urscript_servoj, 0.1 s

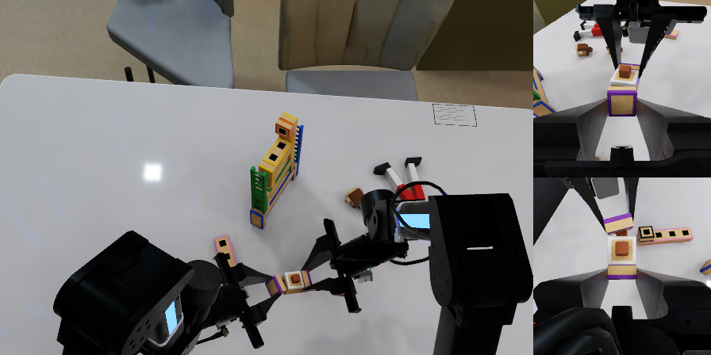R joints 4 122 62 -33 -43 79, 308 -103 130, -11 72 -69, 99 16 1, 31. L joints -34 124 30 64 26 -158, 291 -39 143, 38 -77 -51, -92 -39 -10, 31. Camera 6 -11 1023, 50 -2 -86, -4 -100 1
servoj([0.0651, 2.1318, 1.0856, -0.5847, -0.7562, 1.3830]) # right
rq_move(162) # right
servoj([-0.5928, 2.1661, 0.5313, 1.1117, 0.4606, -2.7586]) # left
rq_move(161) # left

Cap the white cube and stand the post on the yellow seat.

servoj([0.0678, 2.1312, 1.0829, -0.5831, -0.7636, 1.3805]) # right
rq_move(255) # right
servoj([-0.5566, 2.2310, 0.5574, 1.1720, 0.5336, -2.7462]) # left
rq_move(255) # left
